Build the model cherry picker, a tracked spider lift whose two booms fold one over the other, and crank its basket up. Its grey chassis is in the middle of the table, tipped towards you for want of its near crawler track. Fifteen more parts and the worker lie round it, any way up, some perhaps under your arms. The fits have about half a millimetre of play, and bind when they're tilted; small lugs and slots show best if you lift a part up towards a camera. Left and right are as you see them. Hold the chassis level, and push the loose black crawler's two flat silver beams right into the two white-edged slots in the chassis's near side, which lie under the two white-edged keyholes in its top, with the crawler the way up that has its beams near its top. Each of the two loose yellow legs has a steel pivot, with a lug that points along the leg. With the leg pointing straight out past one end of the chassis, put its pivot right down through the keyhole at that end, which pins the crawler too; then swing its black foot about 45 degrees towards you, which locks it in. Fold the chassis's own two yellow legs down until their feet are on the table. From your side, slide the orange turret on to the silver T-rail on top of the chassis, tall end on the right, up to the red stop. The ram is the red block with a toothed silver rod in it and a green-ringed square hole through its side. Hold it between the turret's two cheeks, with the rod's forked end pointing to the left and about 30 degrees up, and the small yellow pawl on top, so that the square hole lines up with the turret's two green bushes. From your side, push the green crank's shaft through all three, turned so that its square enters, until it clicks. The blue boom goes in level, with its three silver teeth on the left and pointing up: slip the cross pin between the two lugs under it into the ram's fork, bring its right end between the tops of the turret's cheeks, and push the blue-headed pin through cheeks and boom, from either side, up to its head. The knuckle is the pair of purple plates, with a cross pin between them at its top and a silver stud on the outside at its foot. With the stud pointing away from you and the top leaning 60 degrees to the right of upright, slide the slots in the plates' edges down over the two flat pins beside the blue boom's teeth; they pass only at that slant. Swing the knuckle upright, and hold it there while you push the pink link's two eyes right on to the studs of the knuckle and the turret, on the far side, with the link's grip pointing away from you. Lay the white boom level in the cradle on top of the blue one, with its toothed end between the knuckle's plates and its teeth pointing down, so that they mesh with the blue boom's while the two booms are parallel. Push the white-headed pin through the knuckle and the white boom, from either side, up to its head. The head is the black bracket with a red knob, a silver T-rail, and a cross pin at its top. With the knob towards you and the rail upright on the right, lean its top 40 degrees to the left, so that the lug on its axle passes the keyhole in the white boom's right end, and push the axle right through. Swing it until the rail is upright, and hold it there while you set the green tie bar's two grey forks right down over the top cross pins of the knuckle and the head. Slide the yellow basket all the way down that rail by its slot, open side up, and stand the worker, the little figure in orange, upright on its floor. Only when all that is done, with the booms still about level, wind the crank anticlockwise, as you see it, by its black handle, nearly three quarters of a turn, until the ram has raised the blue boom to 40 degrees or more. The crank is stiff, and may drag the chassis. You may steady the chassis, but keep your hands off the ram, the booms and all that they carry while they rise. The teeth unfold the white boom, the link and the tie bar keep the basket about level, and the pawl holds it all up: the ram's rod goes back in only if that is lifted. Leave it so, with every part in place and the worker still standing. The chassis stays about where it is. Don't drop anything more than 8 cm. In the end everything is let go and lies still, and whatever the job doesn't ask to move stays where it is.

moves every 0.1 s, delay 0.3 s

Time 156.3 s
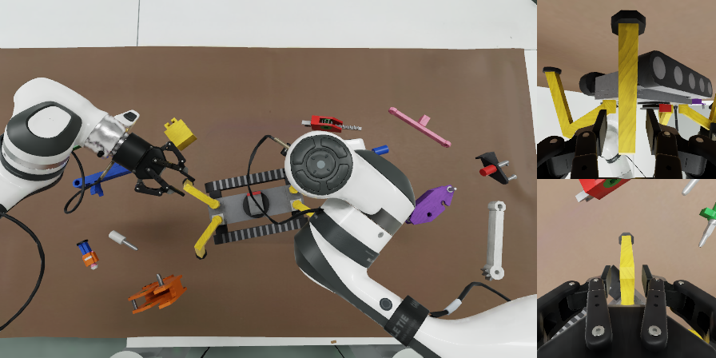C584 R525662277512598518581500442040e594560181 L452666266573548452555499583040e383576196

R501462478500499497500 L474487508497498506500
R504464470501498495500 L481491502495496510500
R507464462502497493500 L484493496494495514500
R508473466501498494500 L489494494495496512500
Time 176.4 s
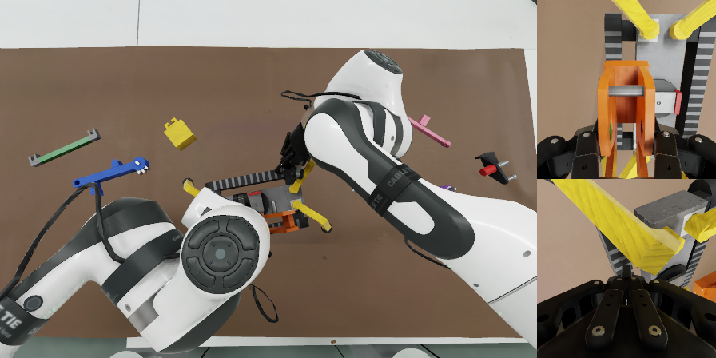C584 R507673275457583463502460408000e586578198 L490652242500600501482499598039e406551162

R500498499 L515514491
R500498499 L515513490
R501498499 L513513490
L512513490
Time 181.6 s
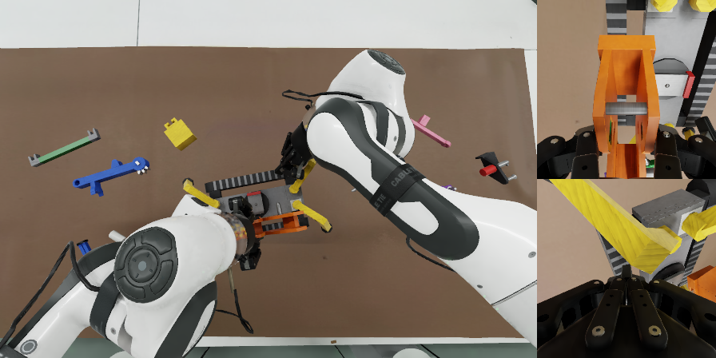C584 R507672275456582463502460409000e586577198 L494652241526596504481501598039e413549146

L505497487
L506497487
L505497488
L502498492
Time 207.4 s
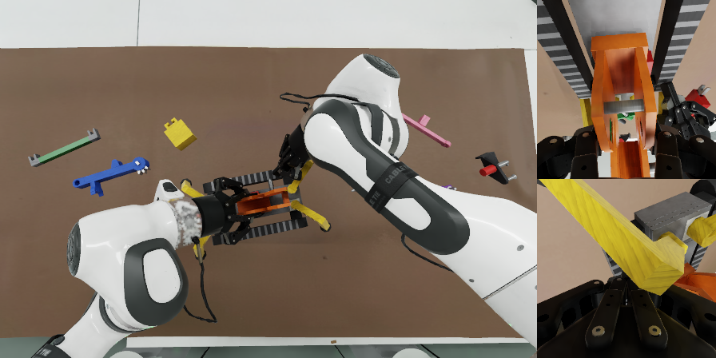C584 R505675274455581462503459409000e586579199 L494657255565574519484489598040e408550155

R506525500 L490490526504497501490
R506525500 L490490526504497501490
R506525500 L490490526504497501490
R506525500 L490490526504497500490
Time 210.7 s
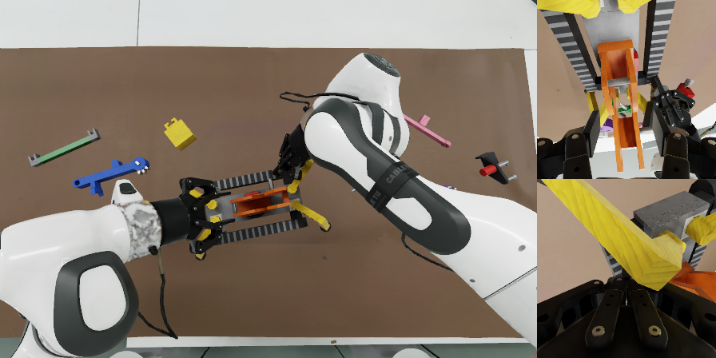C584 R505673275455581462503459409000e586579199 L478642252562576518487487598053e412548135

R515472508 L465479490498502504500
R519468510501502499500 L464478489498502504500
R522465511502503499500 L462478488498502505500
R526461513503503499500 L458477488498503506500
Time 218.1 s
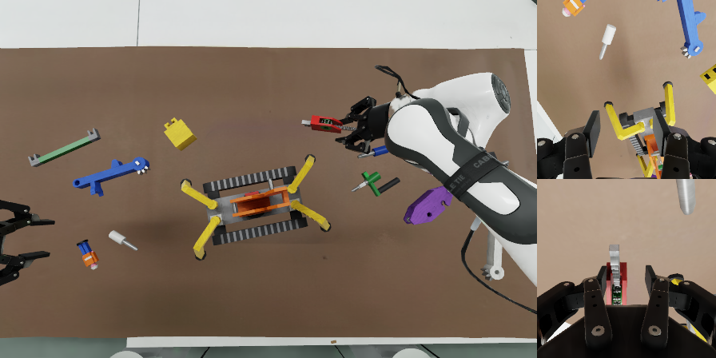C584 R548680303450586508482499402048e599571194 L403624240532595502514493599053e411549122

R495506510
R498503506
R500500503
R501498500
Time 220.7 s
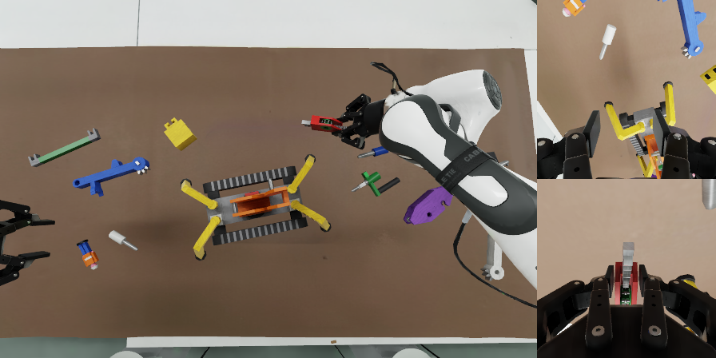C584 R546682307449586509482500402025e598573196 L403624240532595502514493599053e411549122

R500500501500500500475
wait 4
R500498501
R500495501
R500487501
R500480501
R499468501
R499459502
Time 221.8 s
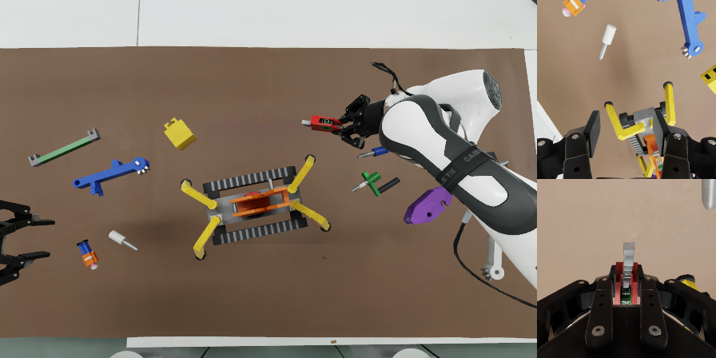C584 R546682306449586509482500402025e598572196 L403624240532595502514493599053e411549122

R499466502
R499477502
R500489502
R500496502
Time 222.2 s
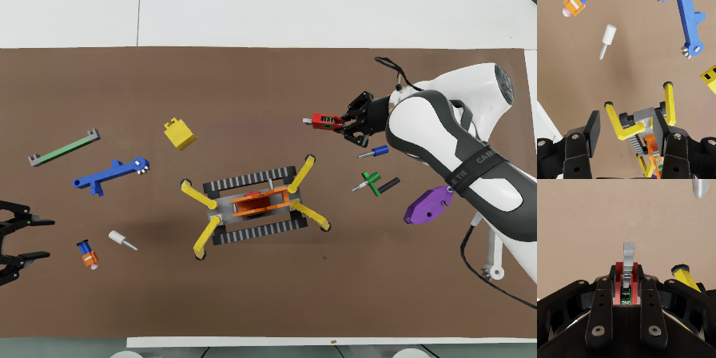C584 R546674306449585509483500401025e598570194 L403624240532595502514493599053e411549122

R500498502
R500498502
R500498502
R501498502
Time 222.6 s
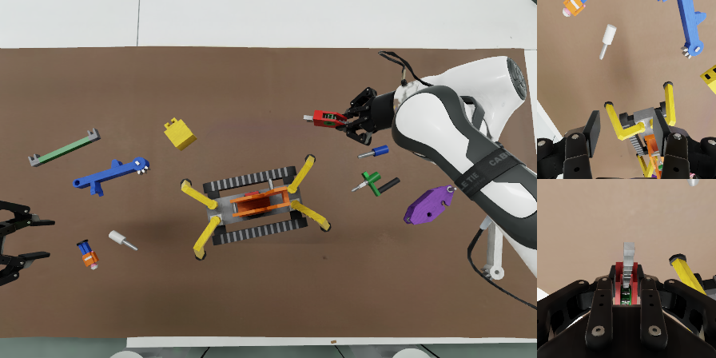C584 R546671306449585509482500402025e598569192 L403624239532595502514493599053e411549122

R501499502
hold
hold
hold
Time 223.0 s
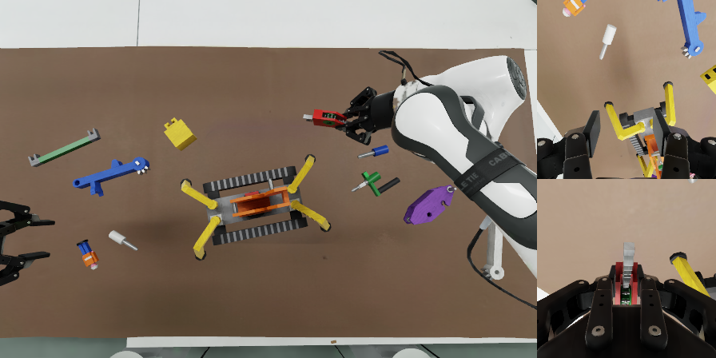C584 R546671307449585509481500402025e598569192 L403624239532595502514493599053e411549122

hold
hold
R499486500502499500490 L506496500506499494500
R499471499505499500490 L513492500512499488500
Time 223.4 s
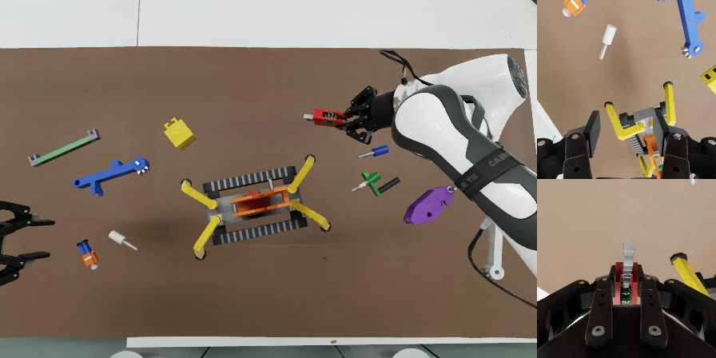C584 R546671307450586509482500402025e598569192 L403624239532595502514493599053e411549122

R498457497507498501490 L520488500515499484486
R497448494508497502490 L522486498517501484486
R496446490509496503490 L524485497517502485487
R498463488507496503490 L518489498513502490500
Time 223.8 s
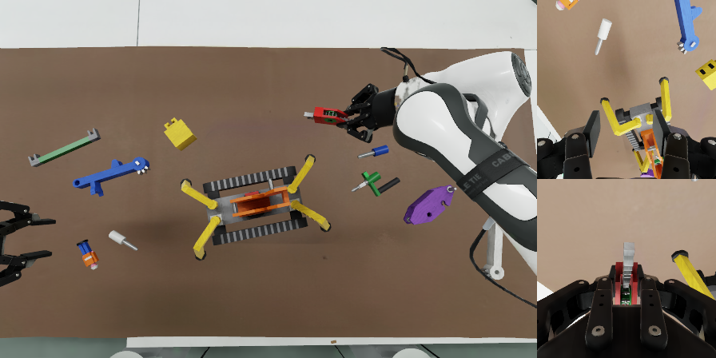C584 R546666308450586512482503402025e598567190 L406623240539592508512486598052e412550119

R497466485507496504490 L520488499513502490500
R495465484508495506490 L523485501514503489500
R493459483509495507490 L527483502515504488500
R495465484507496507490 L521486501513503490500
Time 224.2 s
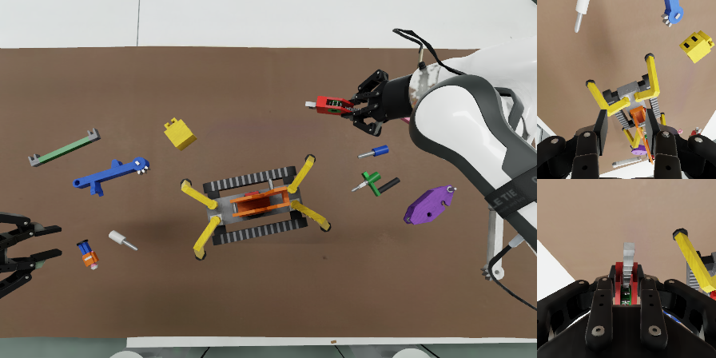C584 R545651308449585516485510402025e597562184 L411620239549585519510473596039e412552111

R494463481508495507490 L523485500513503490500
R492461479509494508490 L526482500513504489500
R489458478510493509490 L530480501515505488500
R492466480508495507490 L524483501512504490500
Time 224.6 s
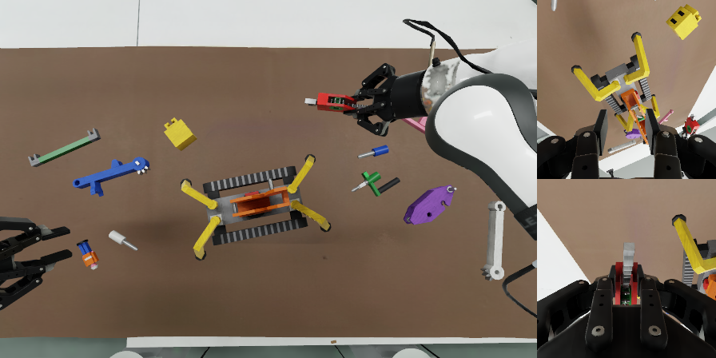C584 R543640306445581520489516402025e598558179 L418616239557578526510462592039e412553106

R490466478509495507490 L525482501512504489500
R488465476509494508490 L528480501512505488500
R485462473511493509490 L532478501514506487500
R490469477509495507490 L526482501511505489500
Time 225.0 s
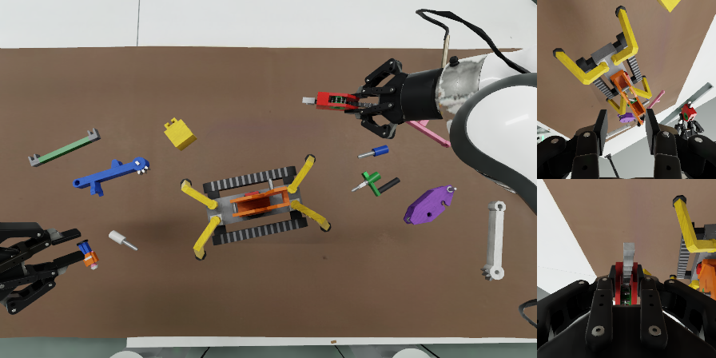C584 R540629302440577522494524403025e598554172 L426612238565569531510452587039e411555102

R489470474509494507490 L527482501511505489500
R486470472509494508490 L530480502511505487500
R483467469511492510490 L534477502512506486500
R488474474509494508490 L527482502510504488500
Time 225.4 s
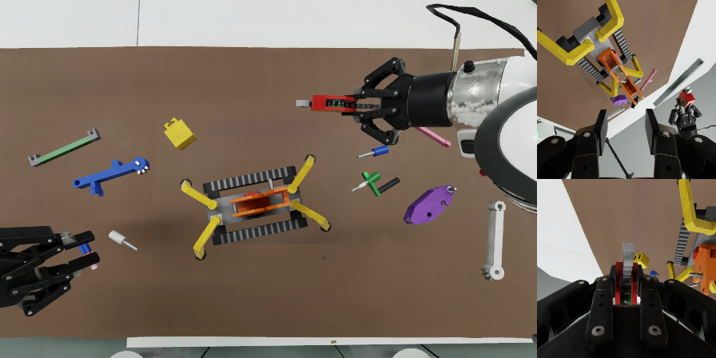C584 R535619297435572524499531405025e597551166 L435608237574560532509444582039e409556099

R487475472509494508490 L528482503509504488500
R484475469510494509490 L531480504509504486500
R480473466511492510490 L536478504509505484500
R485479471509494508490 L528483505507504487500
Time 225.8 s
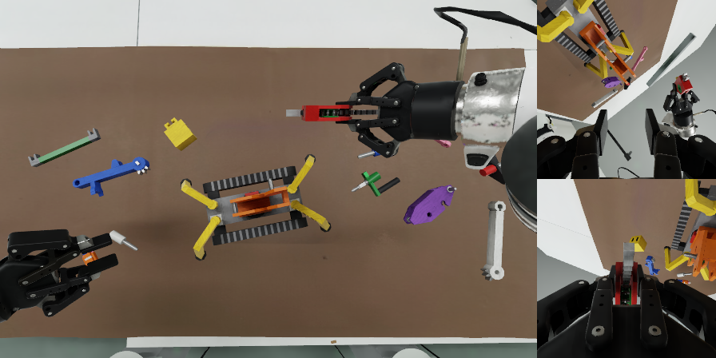C584 R529610290429566524505539408025e596549159 L444604237582548532507437577039e406556098

R484480469509494509490 L530486508506504487500
R481481467510494510490 L534487511506503485500
R477481464511492511490 L540487514506503483500
R482486470509495509490 L533492514504503487500
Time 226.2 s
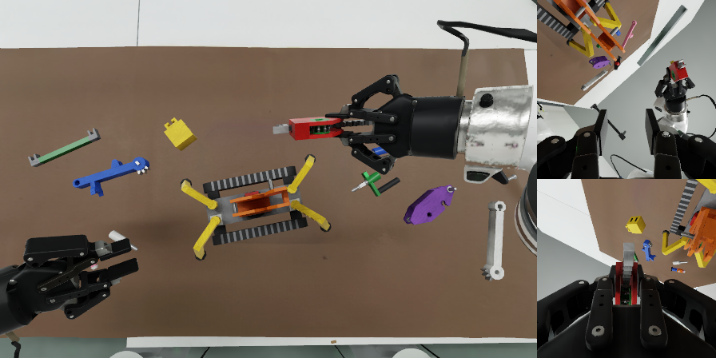C584 R523603283422559522510546412025e596547153 L454599235588536530503432573039e403556098

R481487468509495510490 L535498518503502491500
R479488466509494511490 L538501521502502494500
R476489463510493513490 L545501524502502495500
R482492470508495511490 L538499524501502496500
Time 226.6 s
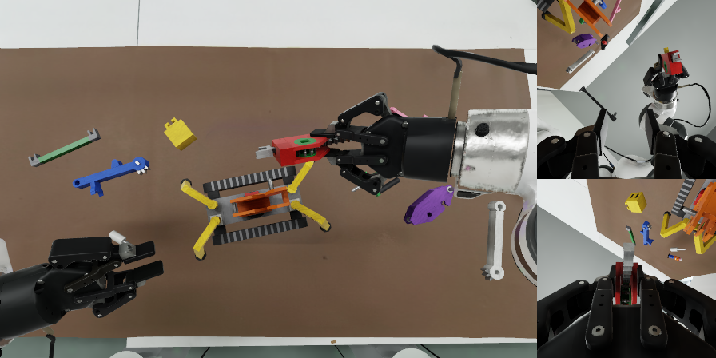C584 R515599274416551519513553417025e595546147 L464596235593523527496430571039e401554101

R482496469508495512490 L525497523501501497500
R480498467509495513490 L513496521
R479500466509495514490 L506494519502499498500
R485501472508498511490 L505494516503499498500
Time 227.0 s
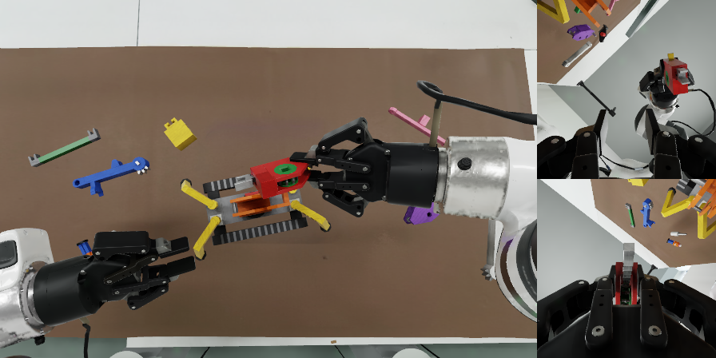C584 R508596265410542514516560422025e594546143 L475598237595521525497430572039e401552106

R490505478506500510490 L504494515503499498500
R493507483505501509490 L504494514503499498500
R495509486504501509490 L504496513
R497509489503502508490 L504498510
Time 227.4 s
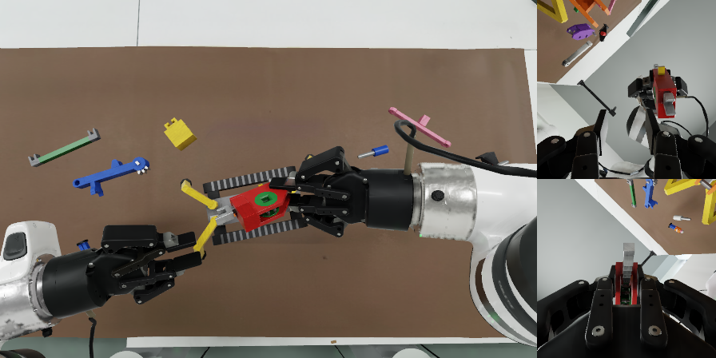C584 R501597256406532510515566427025e594546140 L476597238595521525497430571039e401551109

R498508491503502508490 L502500506
R498506493503503507490 L501500503
R498505495503503507490
R498504495502503506490 L499499498
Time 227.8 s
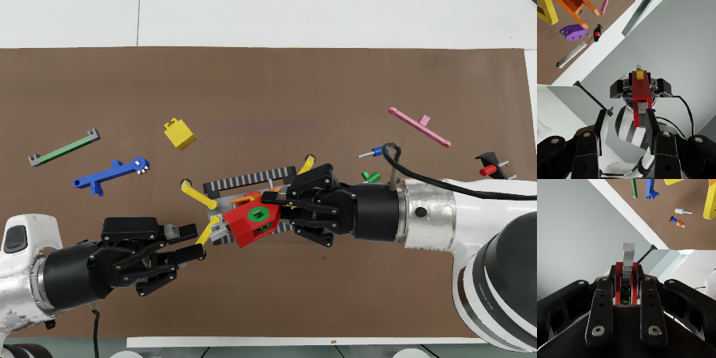C584 R498601252404527508513568428025e594545140 L477597241595519526495429570039e401550111

R498504496502503506490 L499499497
R499504497502503506490 L499499497
R500502499502503505490 L499499497
R502501501502503505490 L499499497
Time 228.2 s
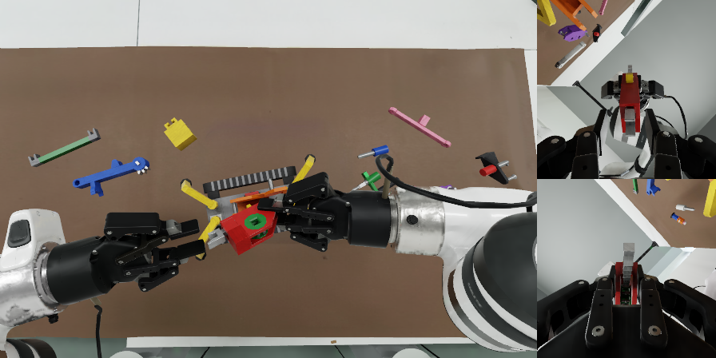C584 R497603250403524507512569429025e594545140 L477597242595519525495429570039e401550112

R502499502502504504490 L499499497
R502499503502504504490 L499499497
R502499503502504504490 L499499497
R502499503502504504490 L499499497
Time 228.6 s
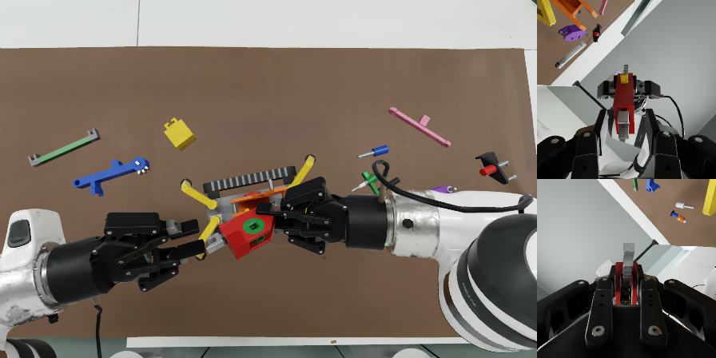C584 R496603249403523507512570429025e594545139 L477597242595519525495429570039e401550112

R502500502501504503490 L499499497
R502500502500503502490 L499500497
R502499501 L499501498
R502498501 L499502498
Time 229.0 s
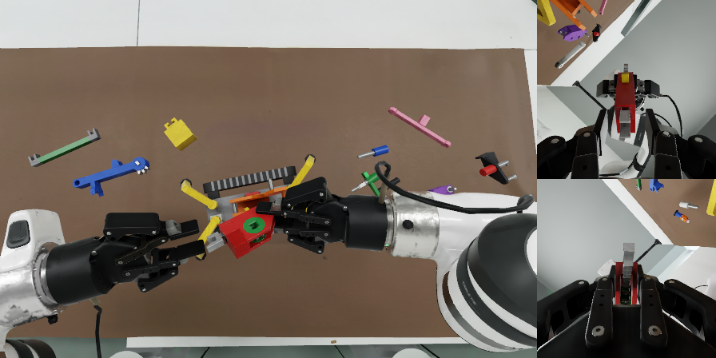C584 R496603250402520509508571430025e594545139 L477596242595519526495429570039e401550112

R501498500 L499502499
R501498499
hold
hold
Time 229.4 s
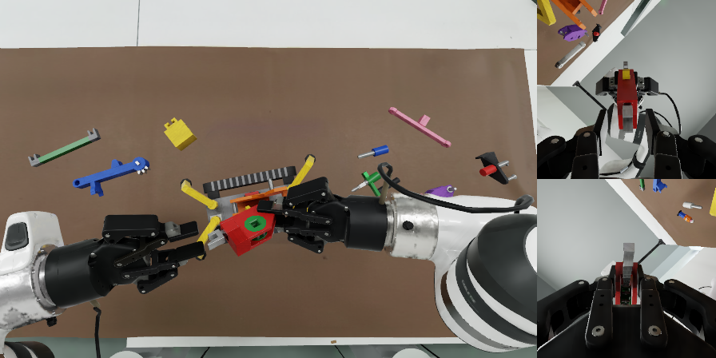C584 R497604250402519510507571430025e594545139 L477597241595519526495428570039e401550111

hold
hold
hold
hold
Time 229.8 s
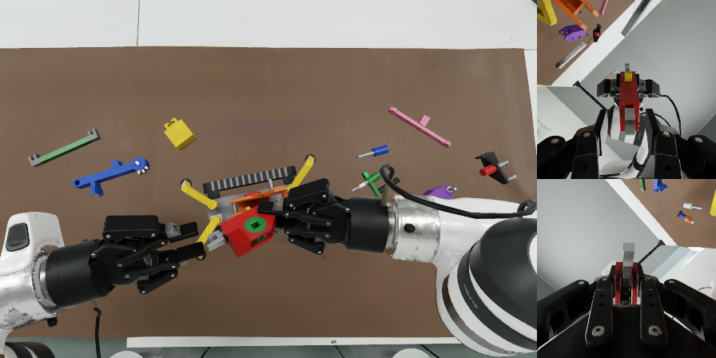C584 R497603250402519511507571430025e594545138 L477597241595519526495429570039e401550111

L505498501498500500500
L509498502497500500500
L513498504497500500500
L516499505
L518499506
L518500508
L518501509
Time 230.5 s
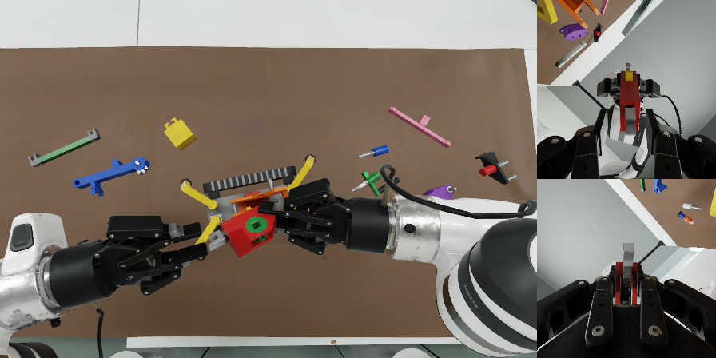C584 R497603250402519511507571430025e594545138 L478597241595519526495430571039e401550111

L517502510
L515502511
L515503512
L515503513
